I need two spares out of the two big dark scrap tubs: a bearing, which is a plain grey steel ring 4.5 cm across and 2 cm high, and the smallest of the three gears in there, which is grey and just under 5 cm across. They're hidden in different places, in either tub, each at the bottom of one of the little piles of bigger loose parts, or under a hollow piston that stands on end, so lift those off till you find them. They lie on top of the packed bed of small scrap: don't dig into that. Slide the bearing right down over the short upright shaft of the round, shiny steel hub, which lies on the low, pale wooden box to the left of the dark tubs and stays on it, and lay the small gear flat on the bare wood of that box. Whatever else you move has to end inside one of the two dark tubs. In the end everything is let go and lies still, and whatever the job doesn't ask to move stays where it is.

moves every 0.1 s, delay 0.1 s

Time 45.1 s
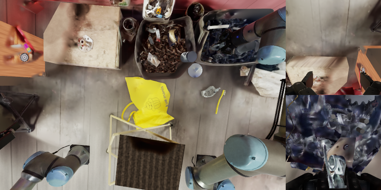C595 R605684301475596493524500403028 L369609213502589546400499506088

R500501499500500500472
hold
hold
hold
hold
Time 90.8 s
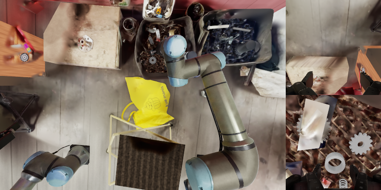C595 R521684300491597524406500465058 L369609213502589546400499506088

R500497500
R500498500
R500498500
R500498500
hold
hold
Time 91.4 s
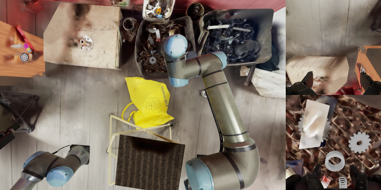C595 R521683300491597524406500465058 L369609213502589546400499506088

hold
R520490504
R572467511500504500500
R638439512499507500500
R608453507499506500500
R624447495500507500500
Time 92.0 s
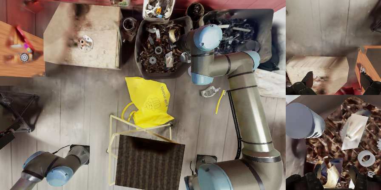C595 R557666303492597524404500471058 L369609213502589546400499506088

R638443481500508500500
R621449482500507500500
R590461476500505500500
R561477480500504500500
R551480483500503500500
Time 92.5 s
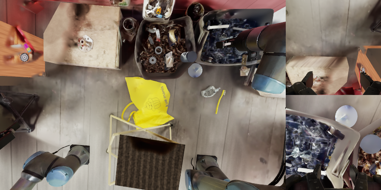C595 R599649296495597525402500480058 L369609213502589546400499506088

R511496496
hold
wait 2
L502499503
L508496510500502500500
L518492522499505500500
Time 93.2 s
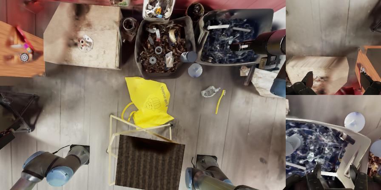C595 R607646293495597525402500481058 L370608214502589546400499507088

L529489534499508501500
L540488545498510501500
L550489555498512501500
L561492563498513501500
L571497570498515501500
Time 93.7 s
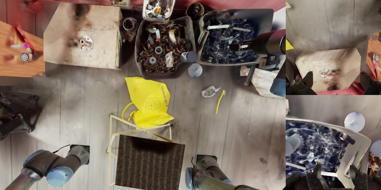C595 R607646293495597525402500481058 L386604232508590543402498521088

L581504574498516501500
L589513577497517501500
L598523577497518501500
L604534574497519501500
L608545569498519501500
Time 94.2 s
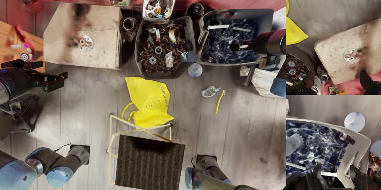C595 R607646293495597525402500481058 L431610270518592535413498549088

L611556563498519501500
L610564555498518501500
L608572545498518501500
L602576535498517501500
L595578527498516501500
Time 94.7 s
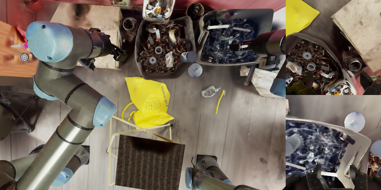C595 R607646293495597525402500481058 L481640294525593526430499572088

L585577519498515501500
L575573512499513501500
L563566506499511500500
L550555502499509500500
L535542500499507500500
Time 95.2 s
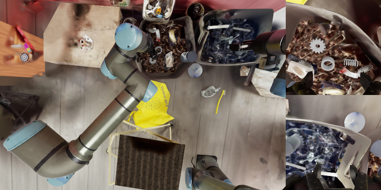C595 R607646293495597525402500481058 L514671299529594518446500584088

L521526499500504500500
L509512499
L503503499
L501502499
hold
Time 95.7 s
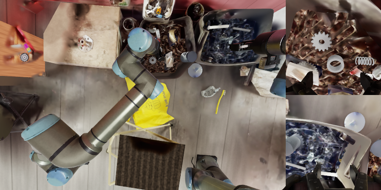C595 R607646293495597525402500481058 L520677299530594517449500586088

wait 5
L501505502500502500500
L503509503500503500500
L504512503500504500500
L504511503500504500500
L503511503500504500500
L503511503500504500500
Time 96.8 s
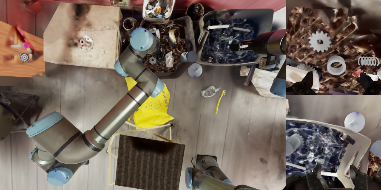C595 R607646293495597525402500481058 L522682300530594516454500589088

L502512502500503500493
L502512502500502500493
L501512502500501500481
L500513502500501500487
L500512501500500500476
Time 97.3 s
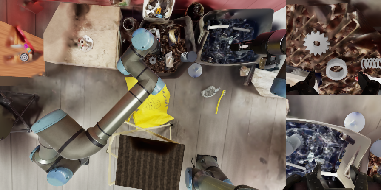C595 R607646293495597525402500481058 L522687300531594515457500590075

L499513500500500500488
L499509500500500500489
L500505500
hold
hold
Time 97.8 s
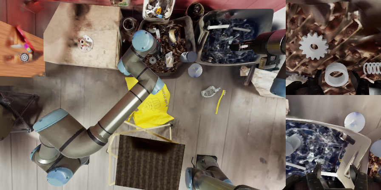C595 R607646293495597525402500481058 L522691301531594515457500590057

L500500500500500500460
L500500500500500500460
L500501500500500500460
L500501500500500500460
L500501500500500500460
